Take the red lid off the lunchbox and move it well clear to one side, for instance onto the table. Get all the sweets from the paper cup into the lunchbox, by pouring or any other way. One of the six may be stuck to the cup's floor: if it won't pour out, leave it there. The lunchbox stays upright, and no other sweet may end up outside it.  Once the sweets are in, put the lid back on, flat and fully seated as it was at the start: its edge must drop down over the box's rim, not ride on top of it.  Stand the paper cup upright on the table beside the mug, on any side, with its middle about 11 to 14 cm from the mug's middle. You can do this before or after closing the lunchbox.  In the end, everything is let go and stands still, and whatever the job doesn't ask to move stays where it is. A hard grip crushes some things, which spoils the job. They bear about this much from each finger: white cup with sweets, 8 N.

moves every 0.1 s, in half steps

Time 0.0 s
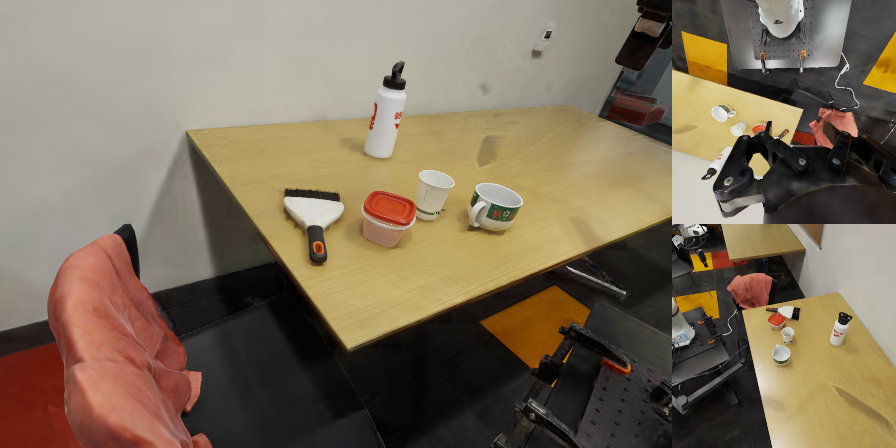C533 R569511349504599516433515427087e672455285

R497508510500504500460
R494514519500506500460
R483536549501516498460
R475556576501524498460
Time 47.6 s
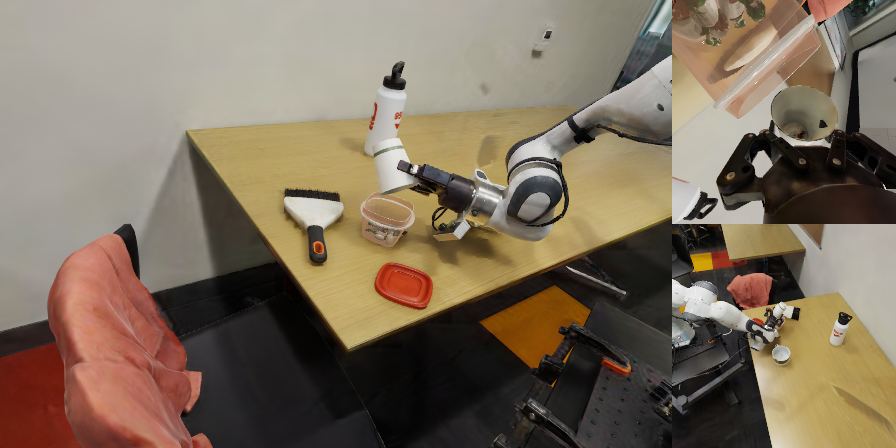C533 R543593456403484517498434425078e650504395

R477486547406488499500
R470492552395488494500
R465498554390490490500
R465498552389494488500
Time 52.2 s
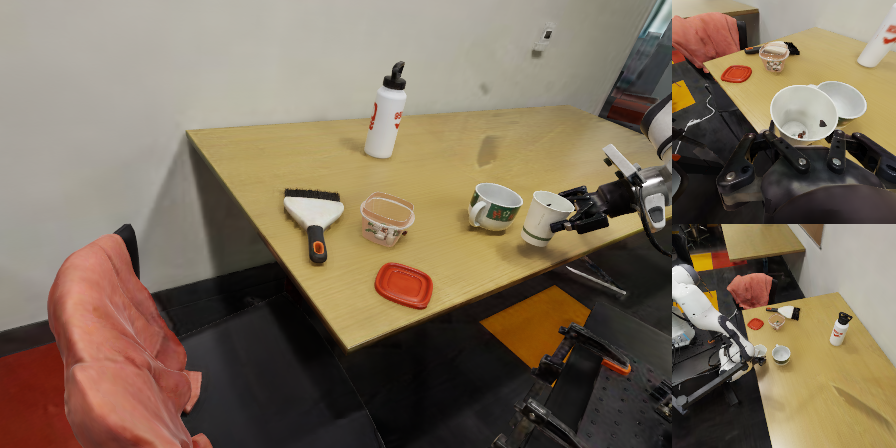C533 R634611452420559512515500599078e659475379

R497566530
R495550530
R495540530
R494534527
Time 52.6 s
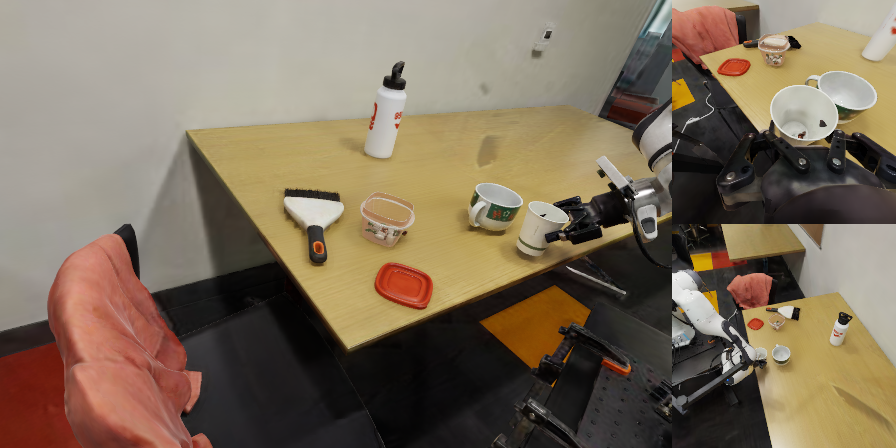C533 R635617453420560511514501599078e660480382

R494532527
R493528525
R493526525
R493522525
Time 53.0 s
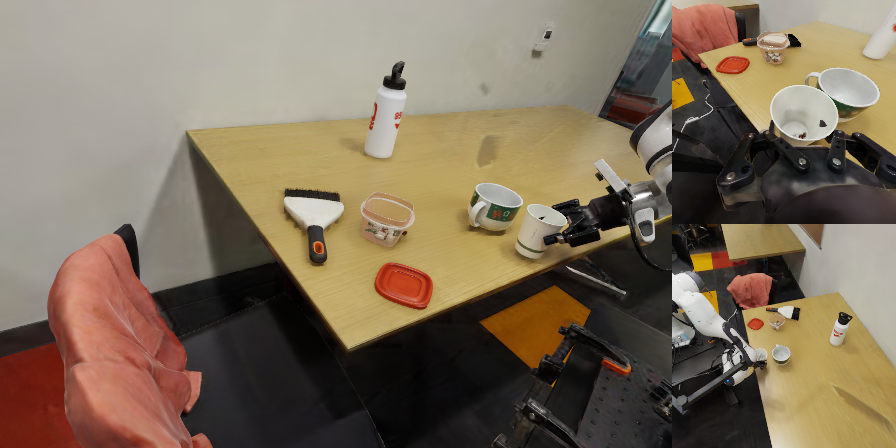C533 R635619453420560511514501599078e660481383

R493518525
R491516522
R491516522
R491516522
R491516522
R491516522
R491516522
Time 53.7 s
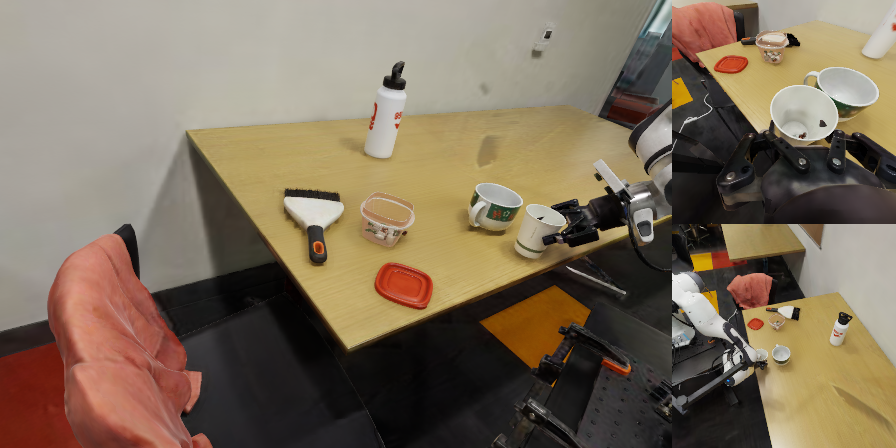C533 R635619454421560512515500599078e660482383

R492514519
R494510513
R498506506
R503502503
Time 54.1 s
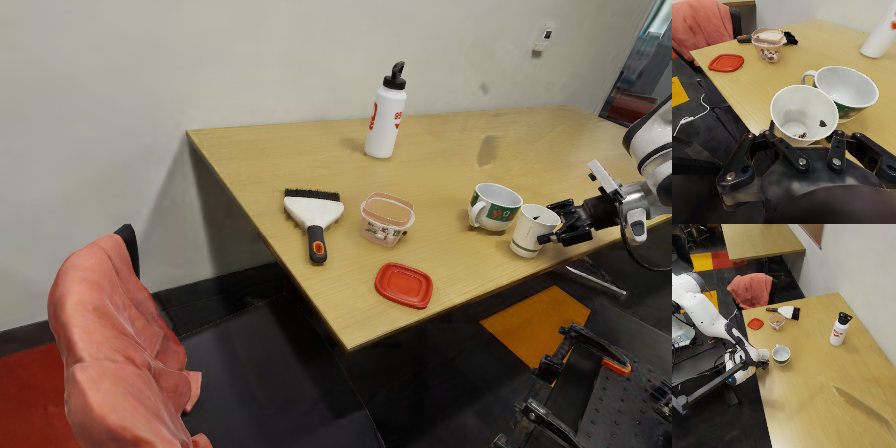C533 R634621456421560513516499599078e660483384

R504502499
hold
hold
R502502499498502499510
R502502499498502499510
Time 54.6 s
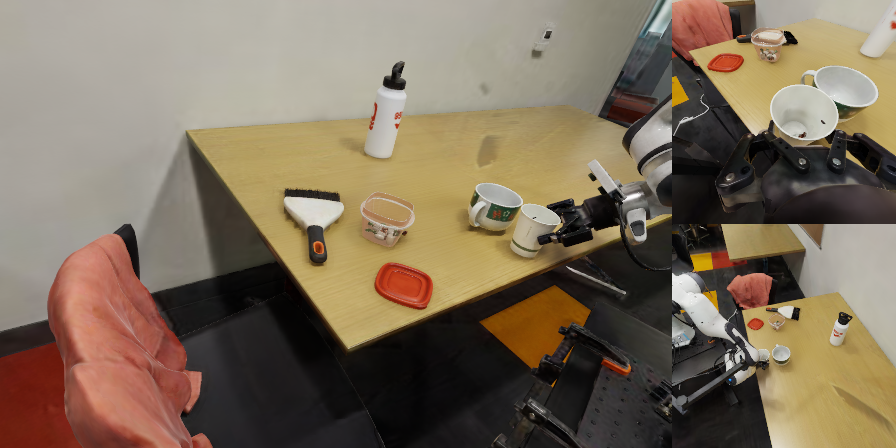C533 R634621456421561513516499599084e660483384

R502502499498502501507
hold
hold
R501496498
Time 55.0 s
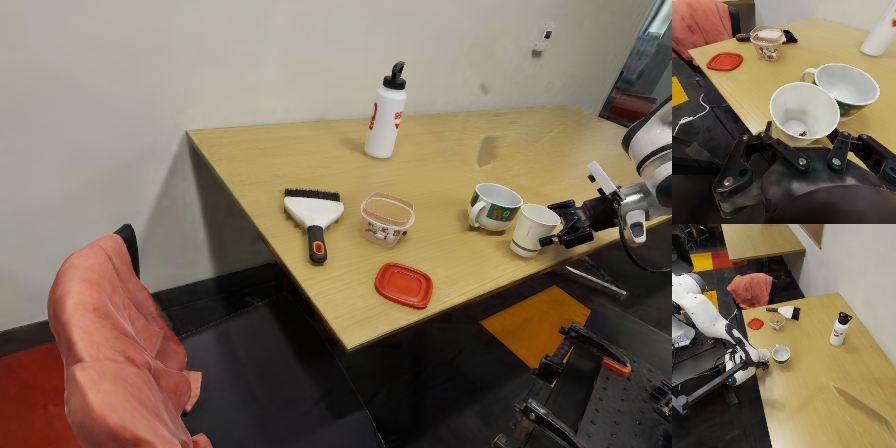C533 R634622456422561513516500599087e660484384

R501494498
R501494498
R501494498
R501494498
R509490497
R518488495
R534476491
R547462489
R566440482
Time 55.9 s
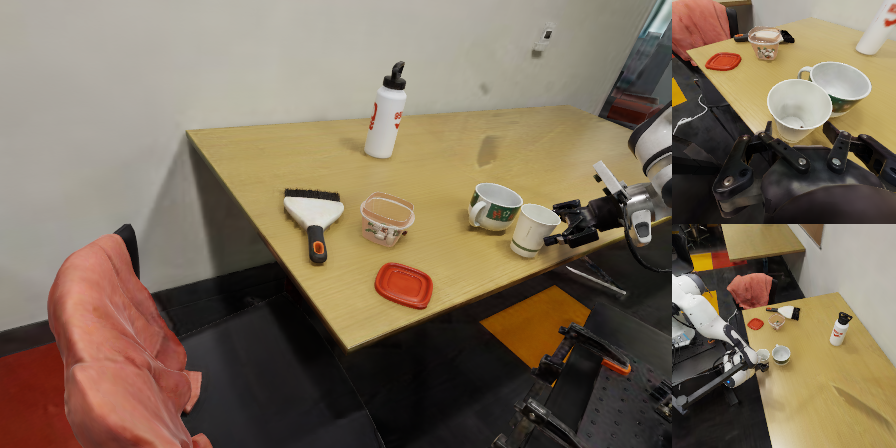C533 R638620457422560515518499598087e661483383

R583418475
R585394473
R580376472
R539376466500490494500
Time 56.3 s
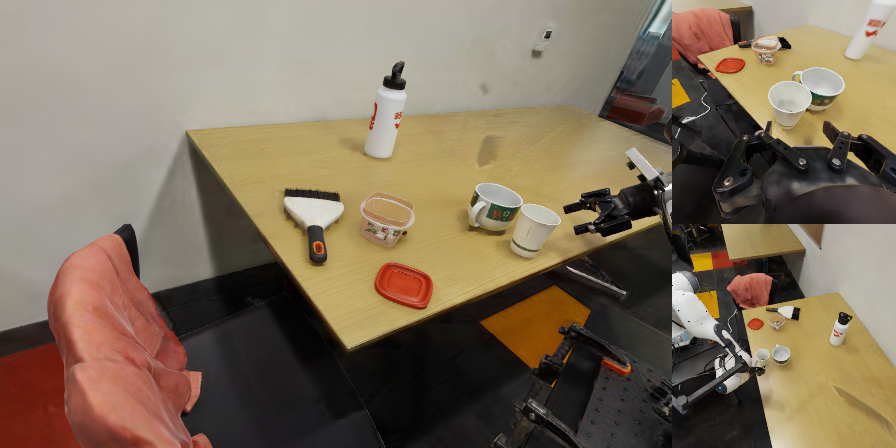C533 R651608456421560515518499598087e664477379

R502382459499482489500
R436412441501468477500
R386436426503454470500
R348464415506444460500
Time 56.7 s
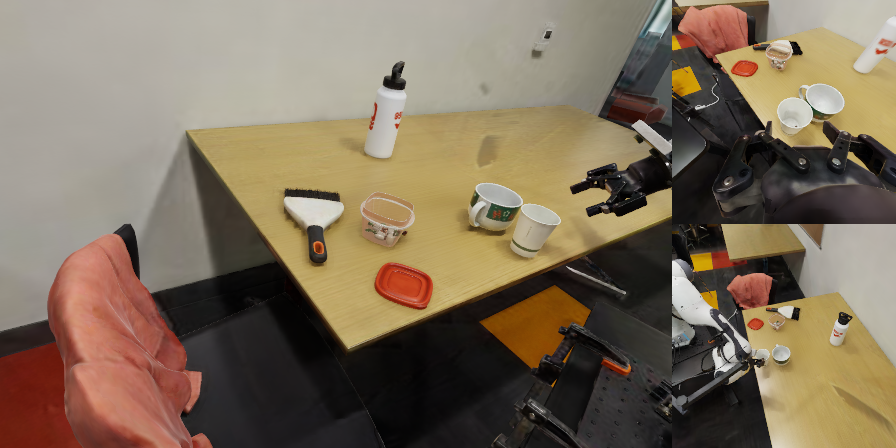C533 R644596453425566505503495600087e657468373

R330482411508440452500
R327490408511438449500
R332490406513436450500
R342488407515438450500
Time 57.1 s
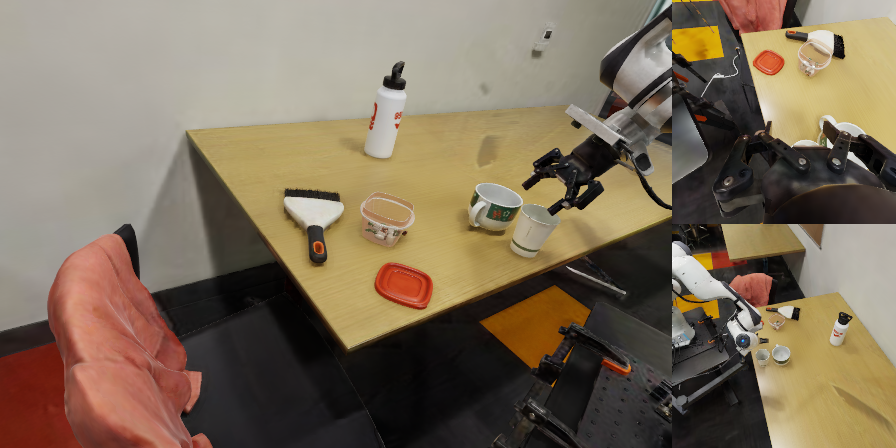C533 R616596443443581487470494595087e641459367

R349486411515438450500
R354486415514438452460
R355488419514438452460
R356490423516438453460
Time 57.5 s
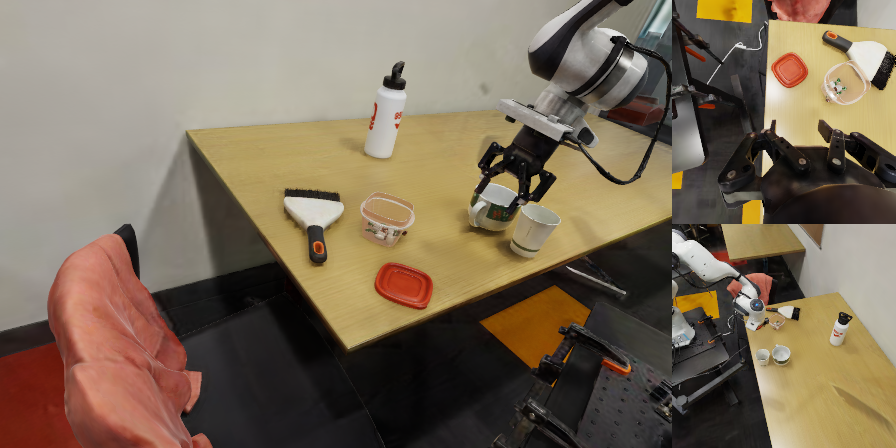C533 R590596432470593478440499580070e628455361

R357492428516438453460
R356492432516438455469
R354492437516438455479
R355508448515440457488
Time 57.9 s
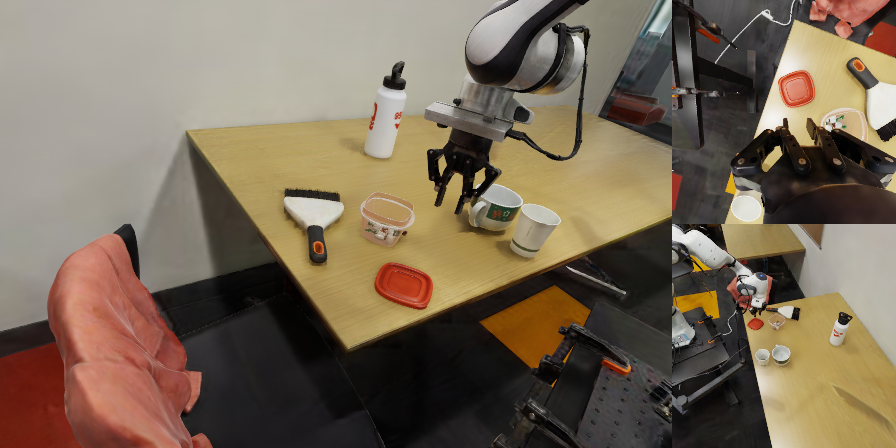C533 R565595421499598481418510557035e615455357

R357528453513440456500
R383570467510450461500
R406604480506458466500
R446624498503472476500
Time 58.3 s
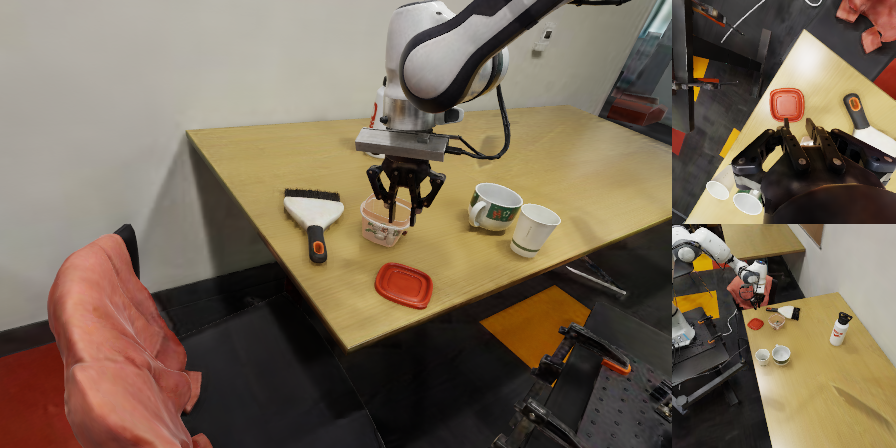C533 R544602412519598489409522535034e602462358

R476630511501482482500
R498614522502490488500
R505594526504494493500
R505564525504496495500
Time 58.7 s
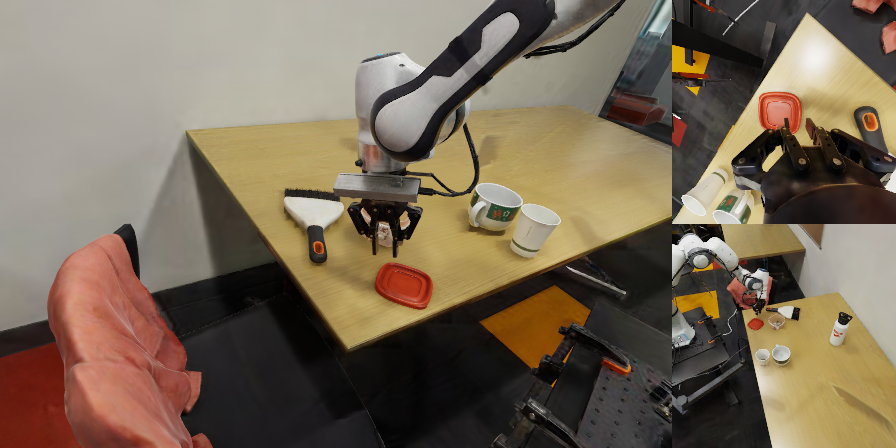C533 R542619412524596489409526531034e593473364

R504540520506496495500
R503518518506496495500
R504506514506496495500
R505500512506496495500
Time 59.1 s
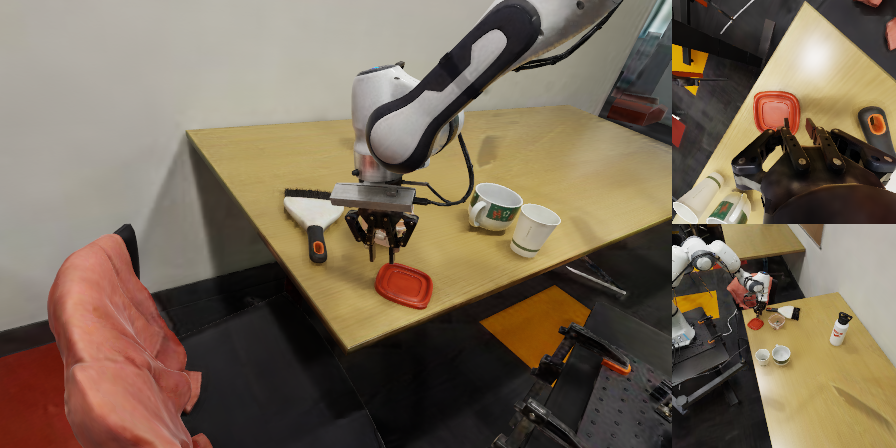C533 R542623413524596489409527532034e592477366

R507498511506496495500
R509500511506496495500
R510500509504496495500
R510500509504496495500
R510500509504496495500
R510500509504496495500
R510500509504496495500
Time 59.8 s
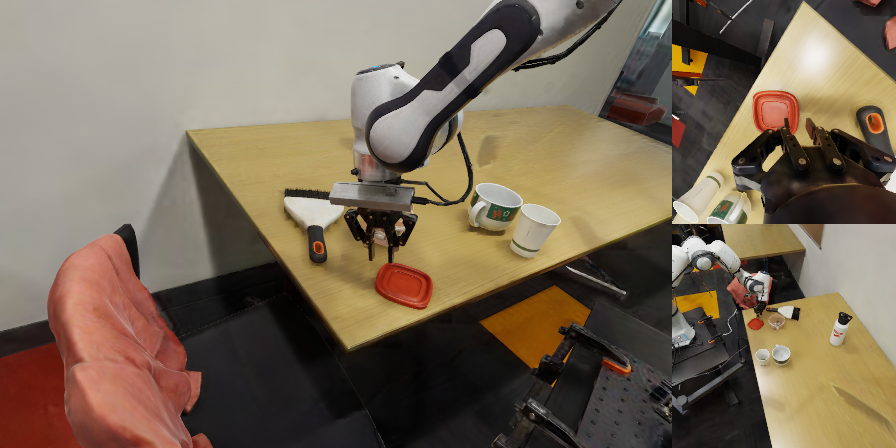C533 R542623413524596489409526532034e592477366

R510500509504496495500
R508502507503496497500
R507502504
R504500501
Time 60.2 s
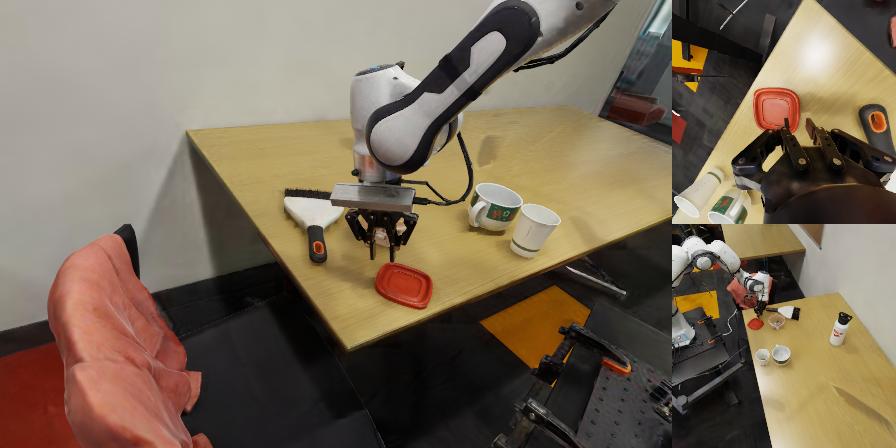C533 R542623414526596491409527531034e591477365

R504500501
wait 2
R502510499
R502522499
R502538499
R500554500500498500500
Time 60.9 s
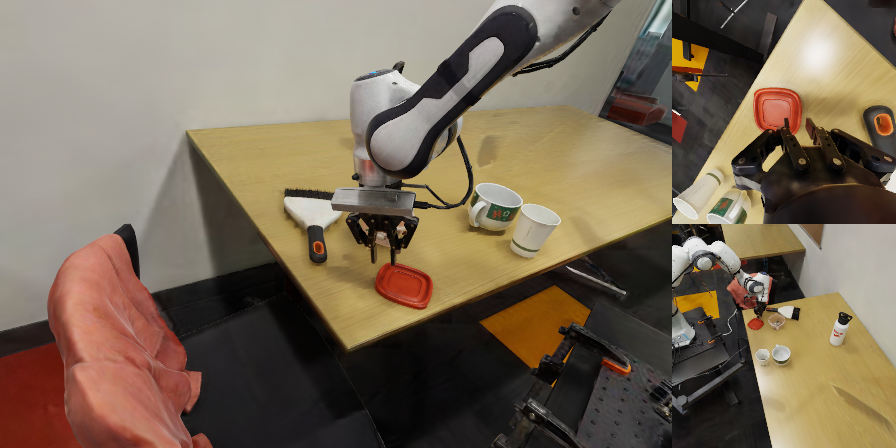C533 R543626414527596491409528530034e590478366

R498552501
R495546503
R494534505
R494524507
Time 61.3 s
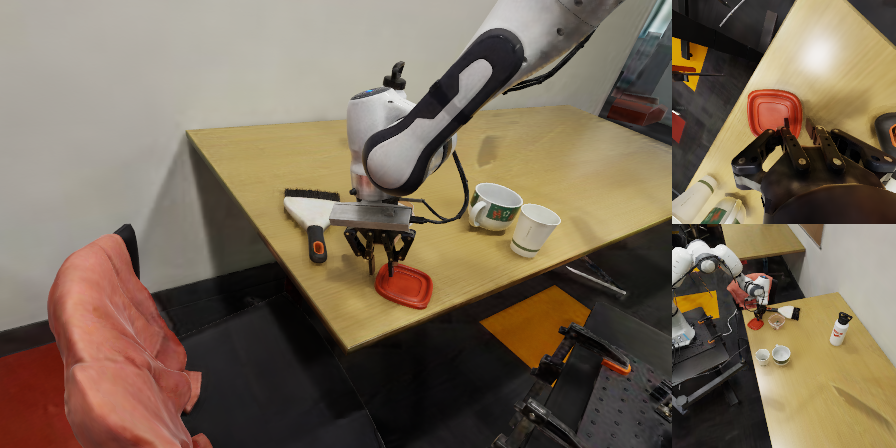C533 R544632413527596491409529530034e588482367

R494516507
R494510505
R494508505
R495506503
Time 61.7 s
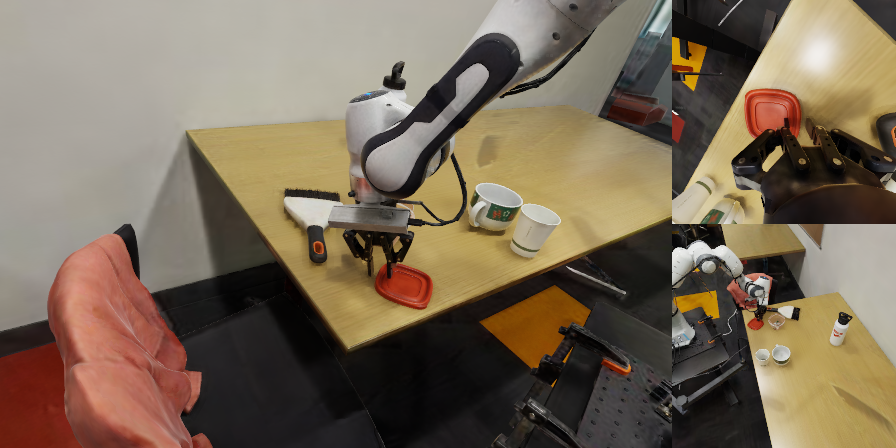C533 R543633414527596491409528530034e588483368

R495506503
R498506501
R498506501
R498506501
R498506501
R498506501
R498506501
R498506501501500502466
R498504501501500502466
R500492500500500500469
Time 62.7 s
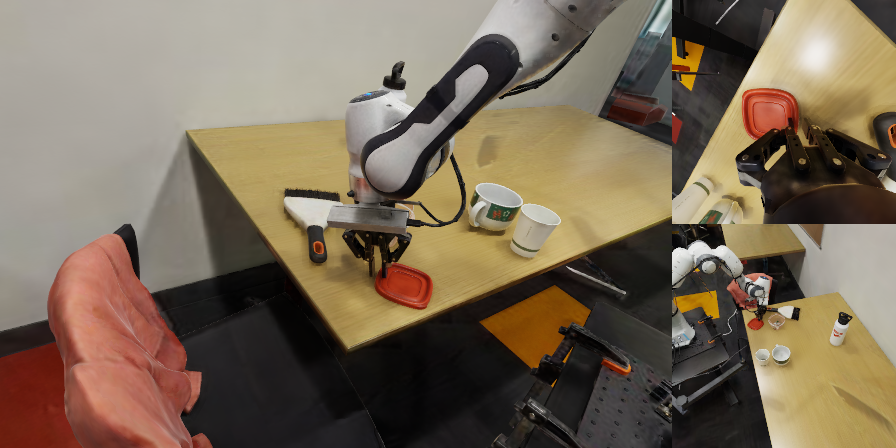C533 R543633414526596491409527530016e588483368

R502478499500500500479
R502444499500500500488
R502410499500500500489
R505366497499500498489
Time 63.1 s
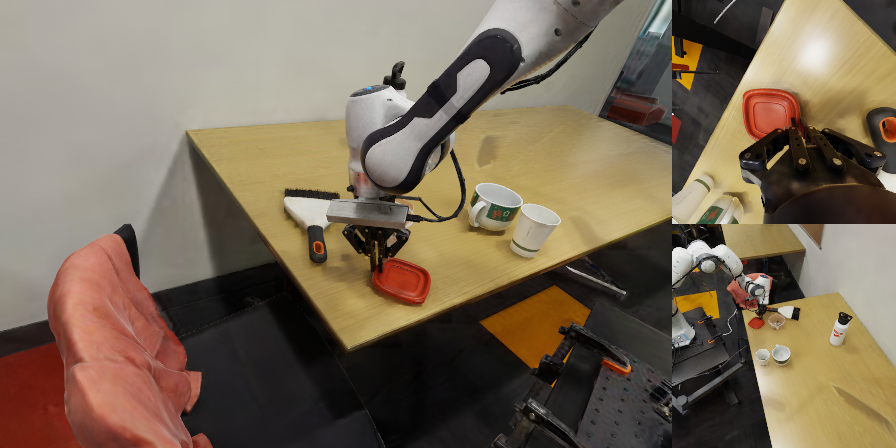C533 R541630416525596493408526530011e589481367

R511334491
R510334503
R508348515
R502390551493500502490
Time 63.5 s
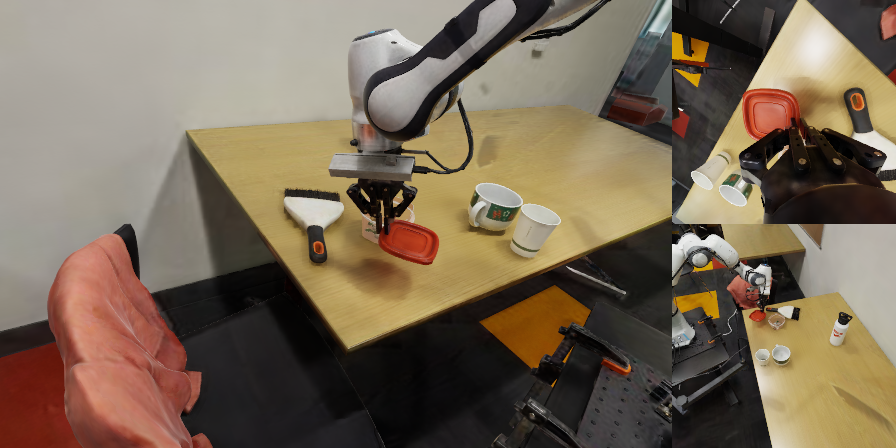C533 R540609421527596495409527532011e593473363

R494430588491500502490
R487464619491502502490
R479488640489502501490
R472506636489502501490
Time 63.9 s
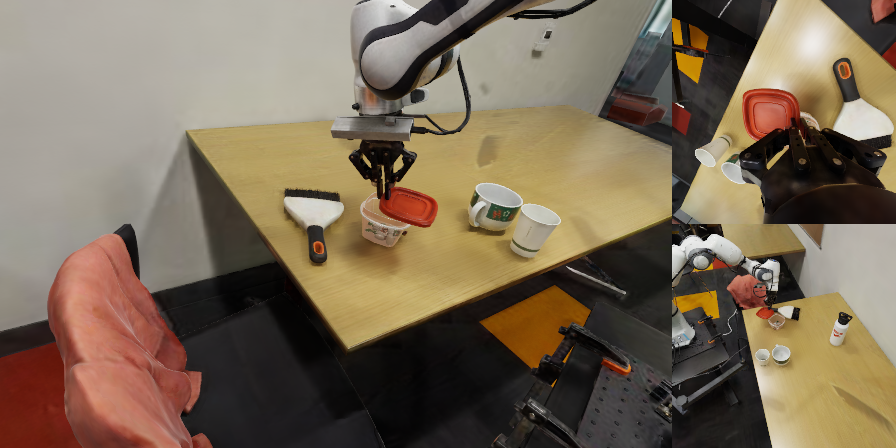C533 R539600438527596496410527534011e593476366

R468514628489502503490
R470530602489500503490
R471538581489500503490
R479544550489498503490
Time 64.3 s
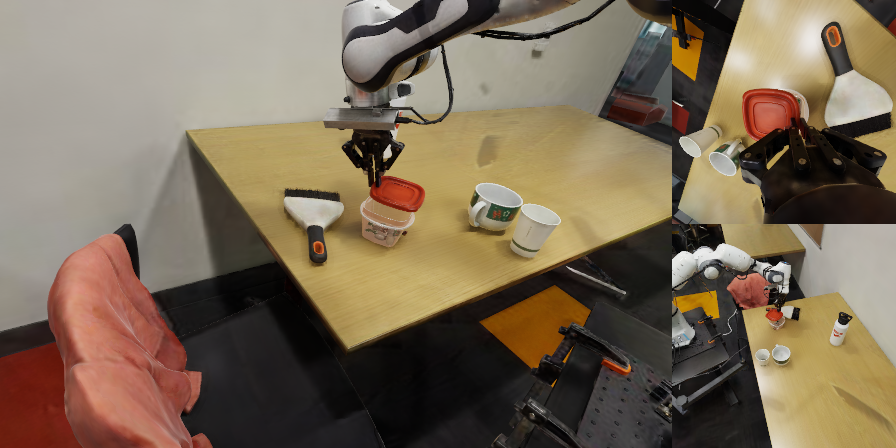C533 R536604454527596495411527536011e590490374

R483542528489498503490
R490534512489498503490
R494524505491498503490
R498514499491498503490
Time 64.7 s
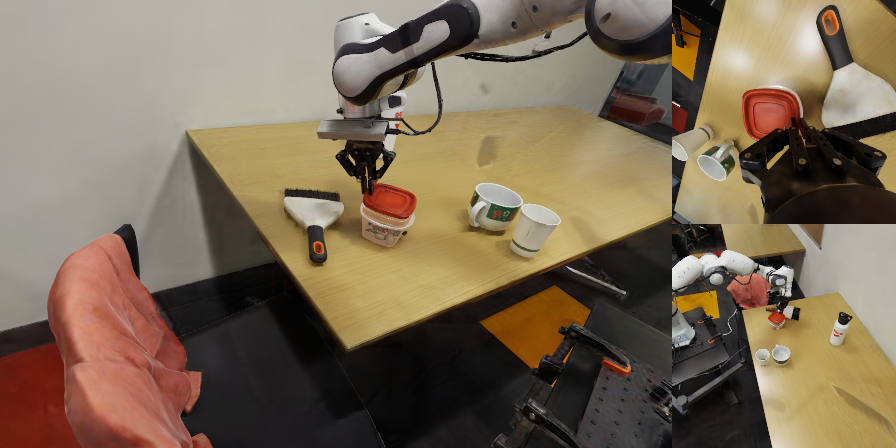C533 R535611457528596494411528536011e588499377

R501508498491498503490
R501500496491498503490
R502496494491498503490
R502494494491498503490
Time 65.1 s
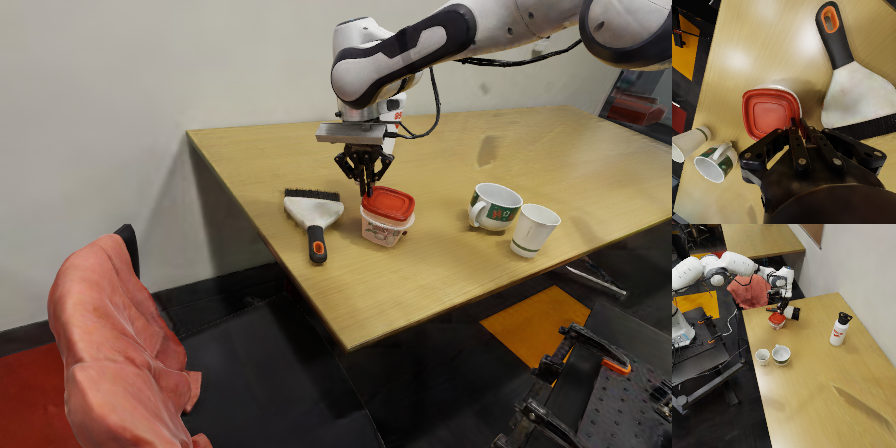C533 R534613457528596494411528536011e588501377

R502492492491498503490
R504492493491498503490
R504492493491498503490
R504494493491498503490
R504494493491498503490
R504494493491498503490
R504494493491498503490
R504492493491498503490
R504492493491498503490
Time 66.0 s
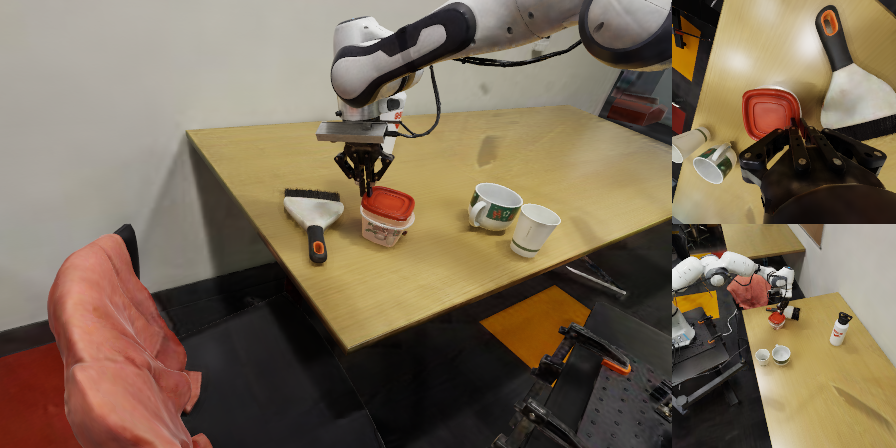C533 R534612457527596493410528535011e588501377

R505494497493498502490
R505496497
R503496497
R503498497
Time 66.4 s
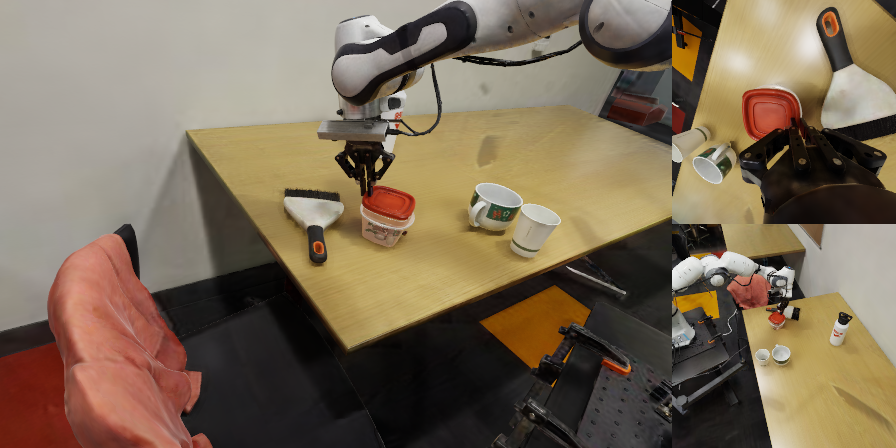C533 R534612457527596492410528534011e588501377

R503498497
R503498497
R503498497
R503498497
hold
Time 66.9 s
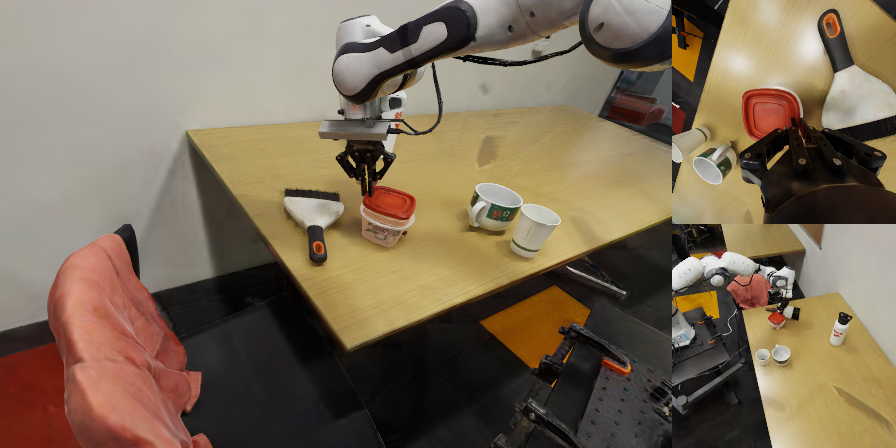C533 R535612457526596491410528533011e588501377

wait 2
R497498497
hold
R497500497
R496504499
R496508499
R498512499
R498516499
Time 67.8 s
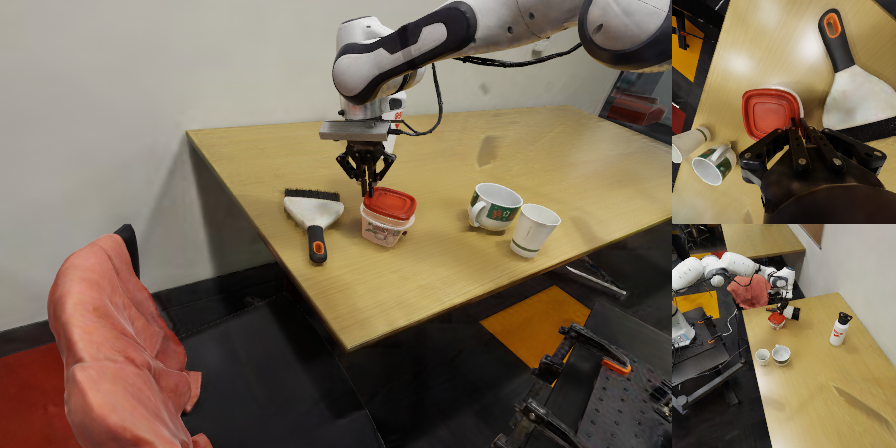C533 R535613456526596490410528533011e588502378

R496518501499502502490
R495516503
R494514505
R494508505
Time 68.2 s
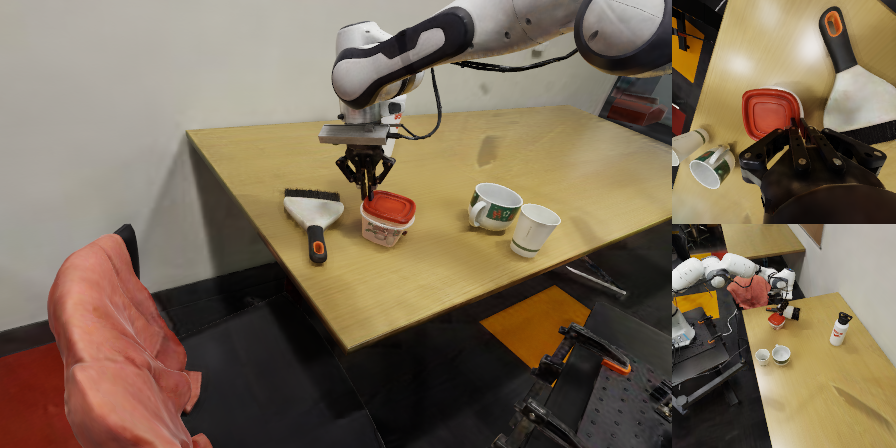C533 R535615456526596490410528533011e588503378

R495506503
R495504503
R495504503
R495504503
R497504503
R498504501
R498504501
R498504501
R498504501
R498504501
R498504501
R498504501
R496504501
R496504501
R498502501
R498502501
R498502501
R498502501
R498502501
R498502501
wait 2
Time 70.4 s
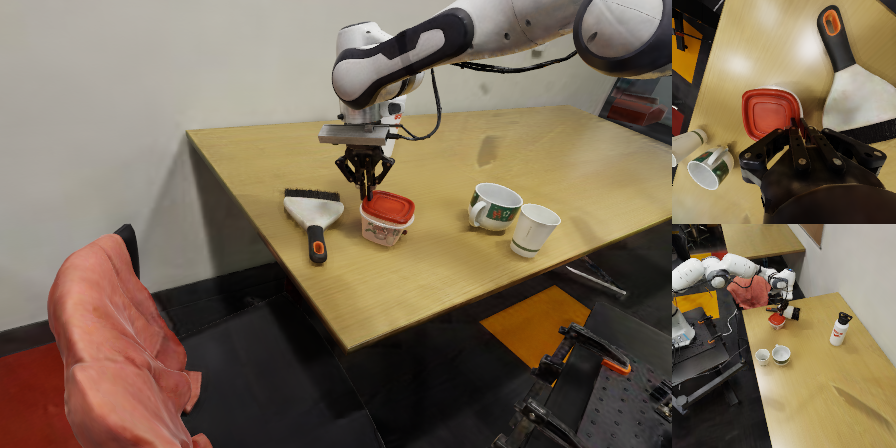C533 R535615457525596490410527534011e588503378

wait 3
R500500500
R500500500501502498523
R500500500501502498523
R500500500501502498522
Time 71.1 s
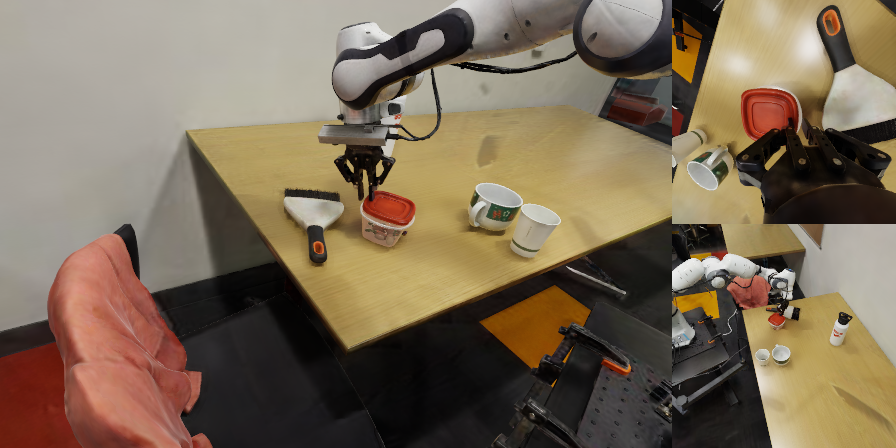C533 R535615457525596490410527534025e588504378

R500498500501502498514
R500496500501502498505
R500496500
R500496500
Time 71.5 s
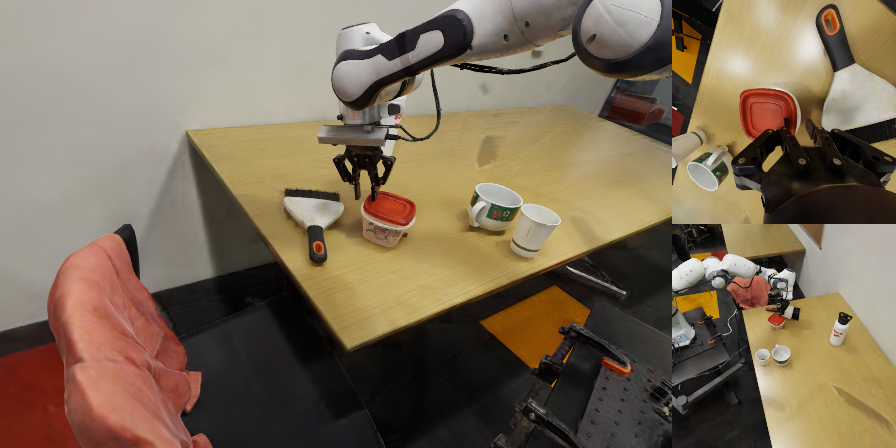C533 R534615457525596490410527534034e588504378

R501496498
R501496498
R501496498
R501496496
R503496497
R503484497
R503474497
R503444497501500498540
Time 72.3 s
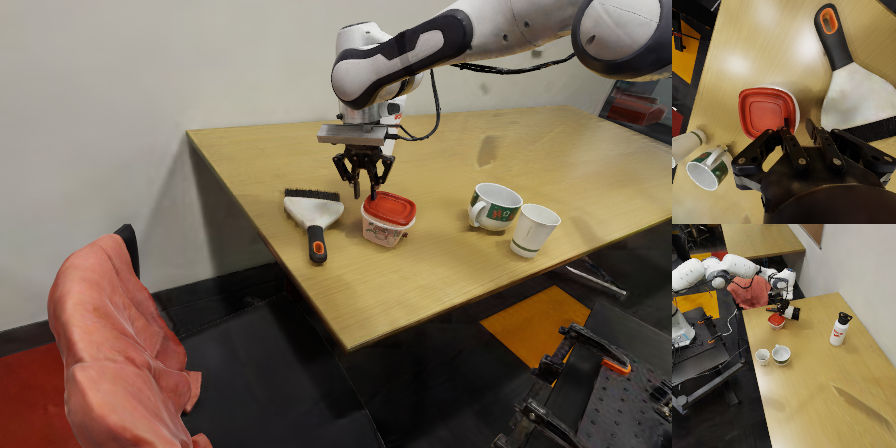C533 R534615457525596490410527535036e588504378

R504416495501500498540
R507394492499500498540
R508382486497500497540
R512394483497498497532
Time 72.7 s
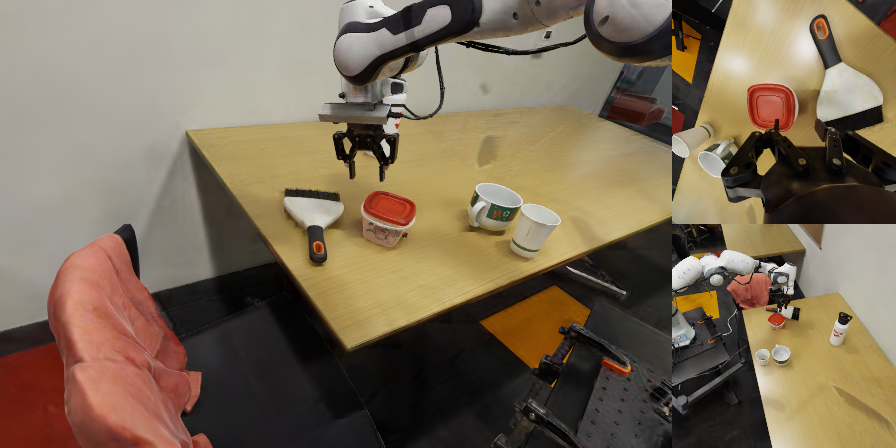C533 R533603459524597491410526536069e589499377

R512410481497498497523
R513436479497498497514
R515456477495498496505
R515472477495498496500
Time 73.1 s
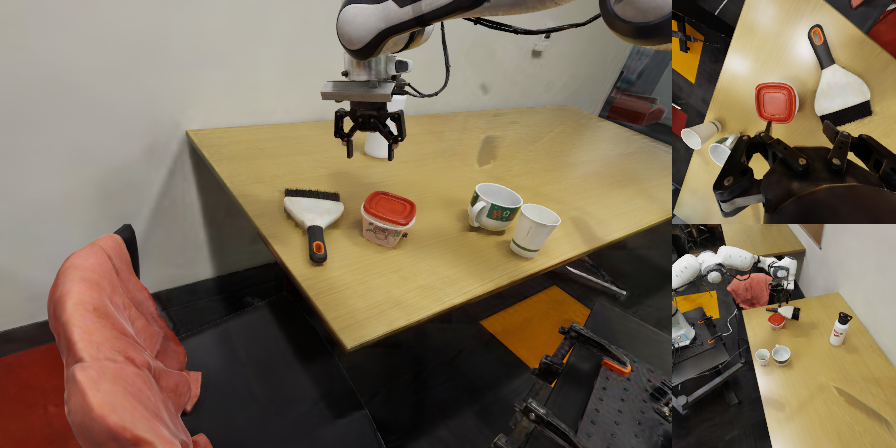C533 R533594459524597492410526536087e590495376

R515482477495496496500
R515484479495496496500
R515484479497496497500
R513484479
R513484479
R512484481
R512484481
R514484481
R514484481
R514482481
R513482483
R512482483
R513482483
R513482483
R513482483
R513482483
R513482483
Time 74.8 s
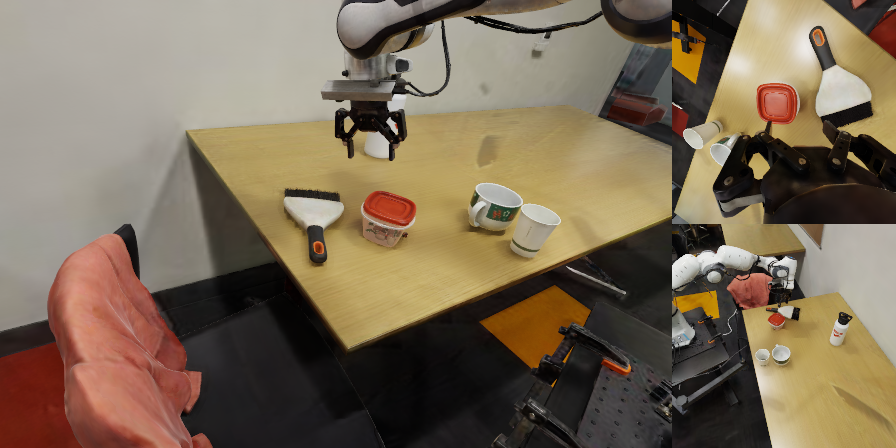C533 R533594459525597491410526536087e590494376

R512484483
R511490484
R510498488
R508504494
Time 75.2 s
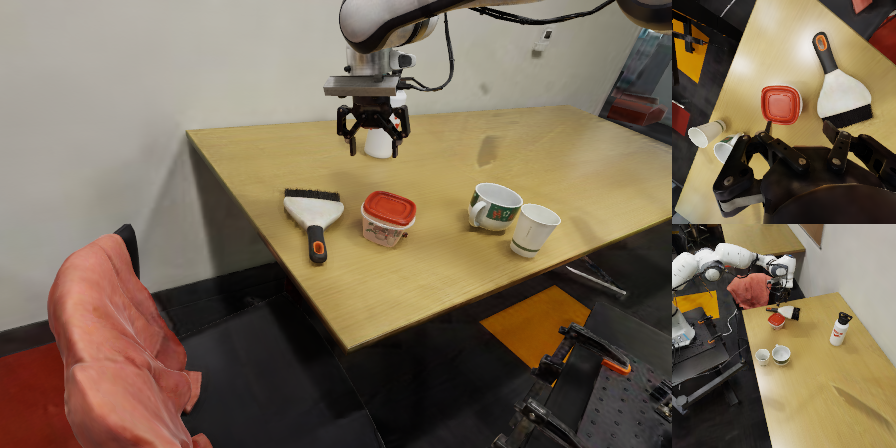C533 R534592456525596491410527534087e590491375

R506506500
R503506505
R500502506
R496500507
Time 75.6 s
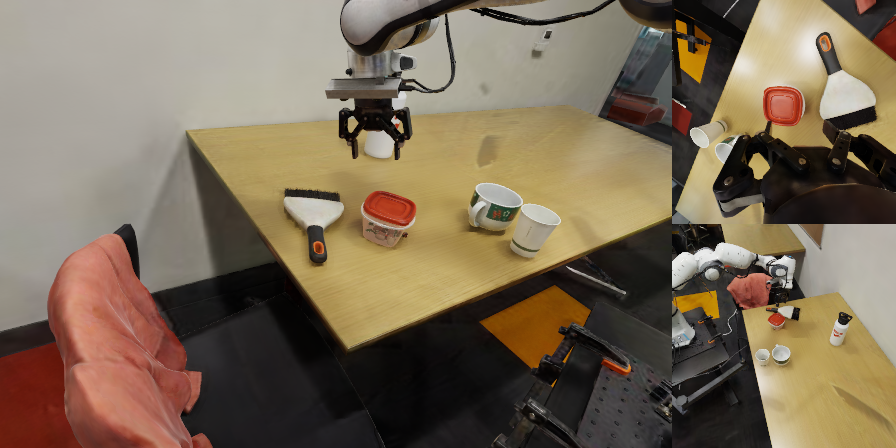C533 R535592456526596490410528534087e590491375

R496500507
R496500507
R496500507
R496500507
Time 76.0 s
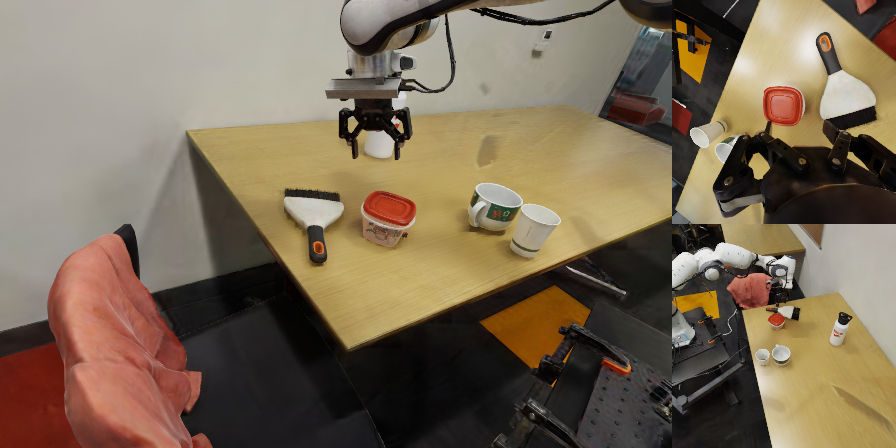C533 R535592456526596490410528534087e590491375

R496500507
R494500507
R494500507
R494500507
